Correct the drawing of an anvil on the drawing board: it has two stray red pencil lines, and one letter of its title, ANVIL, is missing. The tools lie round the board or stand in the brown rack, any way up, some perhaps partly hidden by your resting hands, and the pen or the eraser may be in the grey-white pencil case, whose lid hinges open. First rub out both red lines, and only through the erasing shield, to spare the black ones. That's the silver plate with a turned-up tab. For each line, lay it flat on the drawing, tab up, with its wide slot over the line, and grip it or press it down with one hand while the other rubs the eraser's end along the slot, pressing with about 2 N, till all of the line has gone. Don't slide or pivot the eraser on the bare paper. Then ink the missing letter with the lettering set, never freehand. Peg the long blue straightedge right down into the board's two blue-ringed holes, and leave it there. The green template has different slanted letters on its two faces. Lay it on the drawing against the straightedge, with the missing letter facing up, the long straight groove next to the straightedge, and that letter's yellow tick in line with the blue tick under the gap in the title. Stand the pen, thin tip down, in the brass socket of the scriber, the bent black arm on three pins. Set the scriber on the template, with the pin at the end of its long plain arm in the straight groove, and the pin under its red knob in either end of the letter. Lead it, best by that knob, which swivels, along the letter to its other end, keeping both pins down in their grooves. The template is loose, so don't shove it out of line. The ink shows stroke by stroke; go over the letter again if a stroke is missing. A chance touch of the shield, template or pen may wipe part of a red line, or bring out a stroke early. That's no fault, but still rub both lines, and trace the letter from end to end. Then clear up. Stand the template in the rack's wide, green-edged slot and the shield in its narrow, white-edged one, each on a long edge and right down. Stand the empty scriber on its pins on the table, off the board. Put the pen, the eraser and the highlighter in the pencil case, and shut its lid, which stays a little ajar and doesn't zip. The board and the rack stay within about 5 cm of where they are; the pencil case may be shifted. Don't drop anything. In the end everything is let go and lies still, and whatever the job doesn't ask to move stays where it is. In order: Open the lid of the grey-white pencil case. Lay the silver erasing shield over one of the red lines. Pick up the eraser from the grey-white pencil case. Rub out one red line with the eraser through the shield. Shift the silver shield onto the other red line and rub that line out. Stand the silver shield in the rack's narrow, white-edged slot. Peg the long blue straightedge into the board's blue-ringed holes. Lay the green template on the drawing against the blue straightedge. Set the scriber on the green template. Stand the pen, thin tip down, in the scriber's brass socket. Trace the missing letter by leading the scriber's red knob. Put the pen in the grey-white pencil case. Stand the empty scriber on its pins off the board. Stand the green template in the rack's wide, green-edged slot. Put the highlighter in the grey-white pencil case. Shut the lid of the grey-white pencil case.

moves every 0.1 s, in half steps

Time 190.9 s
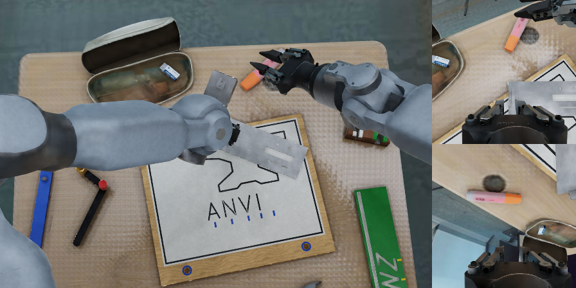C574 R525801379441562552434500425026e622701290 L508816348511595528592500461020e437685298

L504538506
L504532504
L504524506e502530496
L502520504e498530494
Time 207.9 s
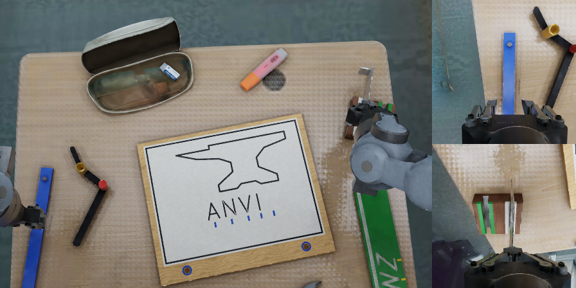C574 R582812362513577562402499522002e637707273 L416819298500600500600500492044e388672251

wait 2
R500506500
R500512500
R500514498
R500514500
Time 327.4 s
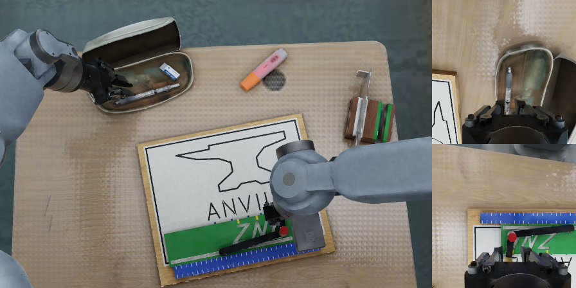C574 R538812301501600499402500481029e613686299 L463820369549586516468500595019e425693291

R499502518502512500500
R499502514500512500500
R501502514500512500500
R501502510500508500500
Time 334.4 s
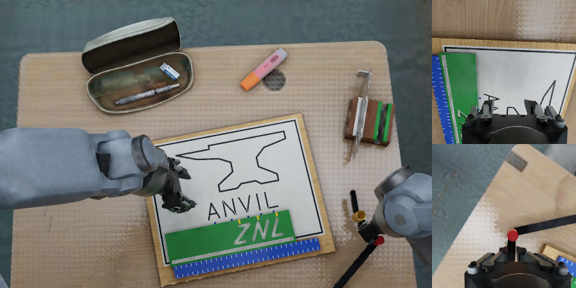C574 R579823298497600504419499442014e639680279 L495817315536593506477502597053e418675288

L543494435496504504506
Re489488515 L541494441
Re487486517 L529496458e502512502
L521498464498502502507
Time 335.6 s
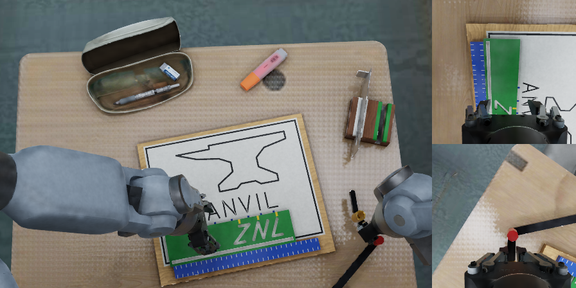C574 R579824298497600504419500442014e636677282 L506816296531595502480504598065e422677291

L511500485
L511498493
L502500494
hold
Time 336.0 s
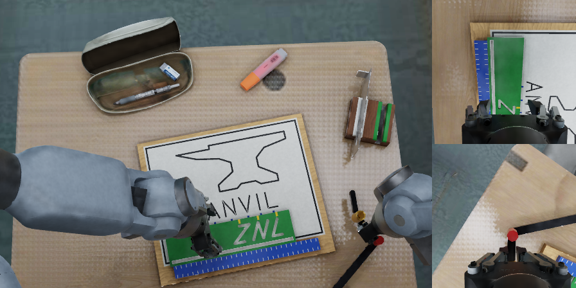C574 R579824298497600504419500442014e636677282 L507816295531595502481505598065e423677291

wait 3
R500510500
R500518500
R502520496
R500518498
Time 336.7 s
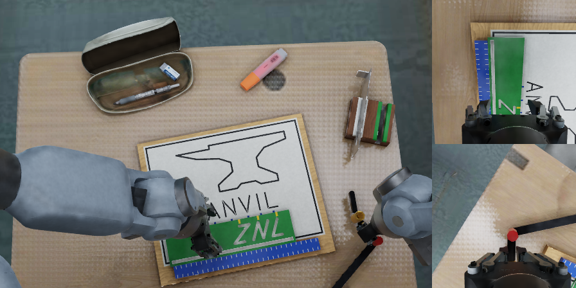C574 R579826298497600504419500442014e635679283 L507816295531595502481505598065e423677291

R500514498
R500514498
R498514498
R498514498
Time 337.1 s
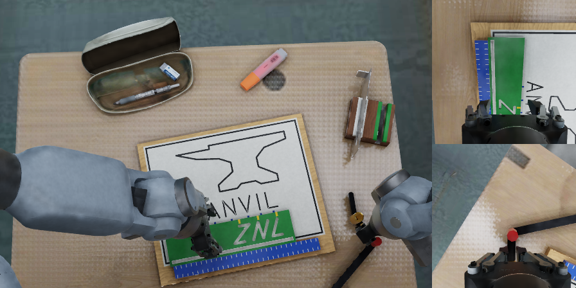C574 R579829298497600504419500442014e634680284 L507816295531595502481505598065e423677291

R498508500
hold
hold
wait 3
R502500498500500500514
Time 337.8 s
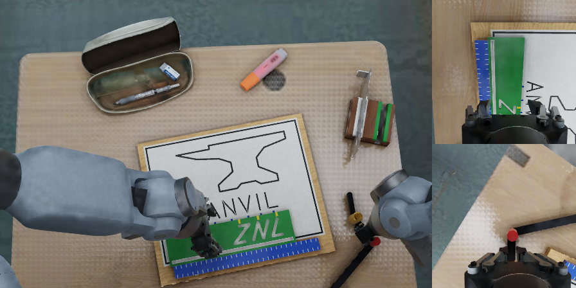C574 R579829299496600504419499442014e634681285 L507816295531595502481505598065e423677291

R502500498500500500514
R502500498500500500512
hold
hold
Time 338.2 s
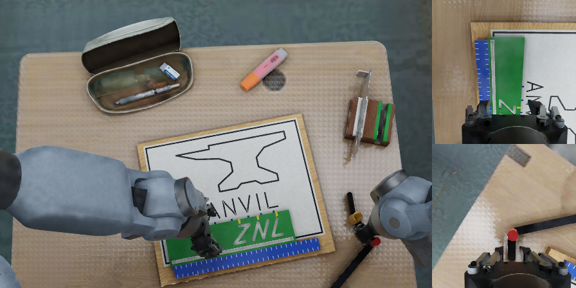C574 R579829299496600504419500442026e634681284 L507816295531595502481505598065e423677291

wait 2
R500478498
R500456496
R498442500
R498442500
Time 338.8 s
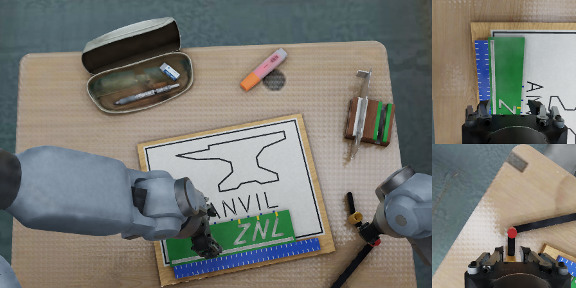C574 R580821298497600504419500442027e637676281 L507816295531595502481505598065e423677291

R498464500
R498488500
hold
hold
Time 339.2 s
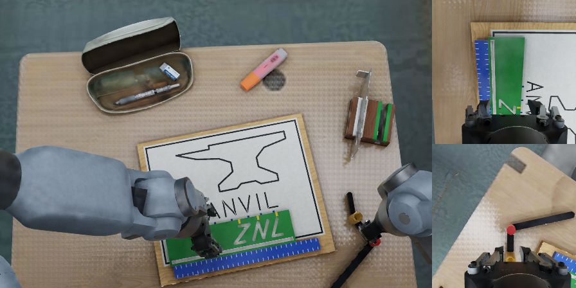C574 R579818298496600504419499442027e638674280 L507816295531595502481505598065e423678291

hold
L516518503
L528530506
L525532510
L513520511
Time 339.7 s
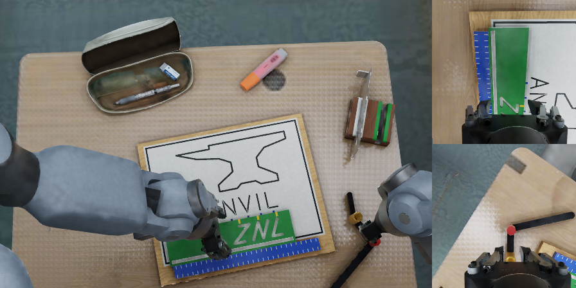C574 R580818298496600504419500442027e638674280 L512821295531595501481505598065e427682294

L505520508
L503522508
L502522506
L502518506
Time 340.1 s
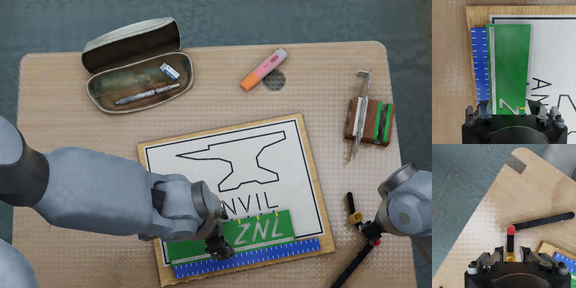C574 R580818298496600504419500442027e638674280 L513824295531595501481505598065e429685294

L500512506
L500512506
L500514506
L498516506
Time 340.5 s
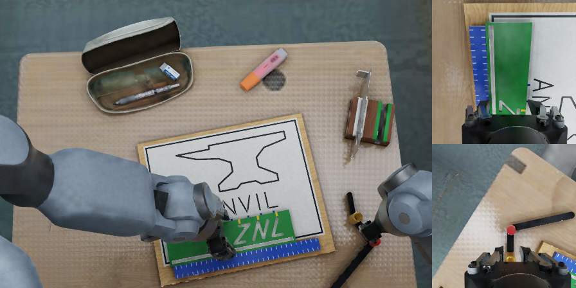C574 R580818298496600504419500442027e638674280 L514826295531595501481505598065e430687295

L498512506
L496508506502498500478
L496506504502500500478
L492508505502500502483
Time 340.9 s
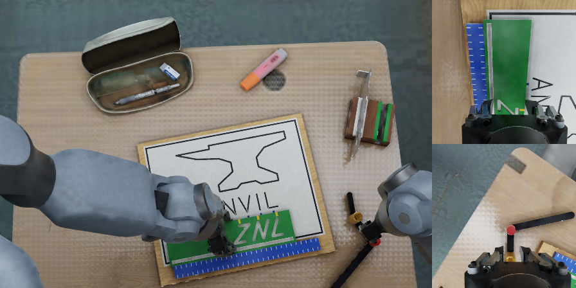C574 R580818298496600504419500442027e638674280 L515827296532595502481505598055e430688295

L492506501500500502489
L492506499500500502489
L492506499502500502489
L492506499
L492506499
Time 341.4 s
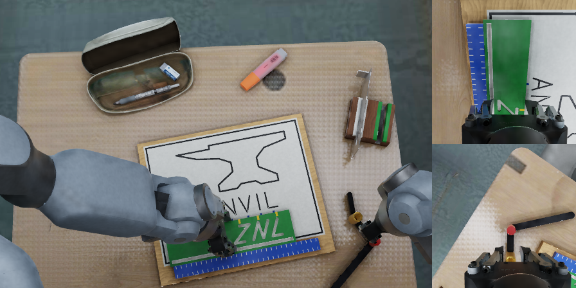C574 R580818298496600504419500442027e638674280 L515827296532595502481504598055e430688295

L492506499
L492506499
L492506499
L492506499
L492506499
L492506499
L492506499
L492506499
L492506499
L492506499
L492506499
L494484500
L496464500
L502448500
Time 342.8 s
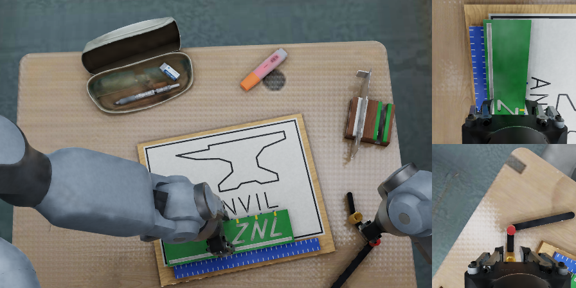C574 R580818298496600504419500442027e638674280 L514823296531595502481504598055e429685295

L508444501
L504466504
L502488504
hold
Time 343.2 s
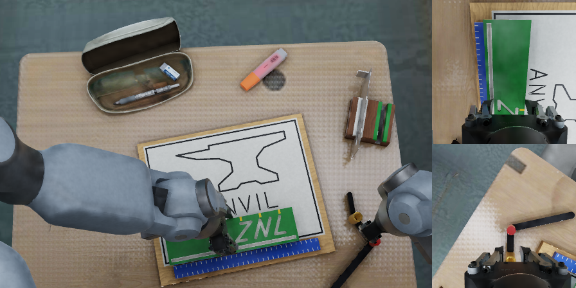C574 R580818298496600504419500442027e638673279 L515817296531595502481504598055e428681294

hold
L498500502
L498500502
L498500502
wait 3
R485476507491500513500
R471454514480498526500
R475444536482500529500 L513482507508514495490
R475444538482500529500e494460502 L529464510517526491490
